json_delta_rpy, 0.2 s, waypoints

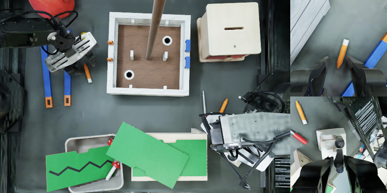R -112 -239 171, -28 -45 -85, -54 -65 53, 18. L 111 174 21, -18 -14 -97, -56 83 -1, 35. Camera -2 3 701, 3 -3 -100, 0 -100 3

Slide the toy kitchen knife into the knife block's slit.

{"right": {"position": {"x": -3.6, "y": -4.5, "z": -8.8}, "rotation": {"roll": -0.2, "pitch": 0.3, "yaw": 0.2}, "grip": 0.22}, "left": {"position": {"x": 2.2, "y": 5.2, "z": -4.8}, "rotation": {"roll": 1.2, "pitch": -0.9, "yaw": -1.2}, "grip": 0.56}}
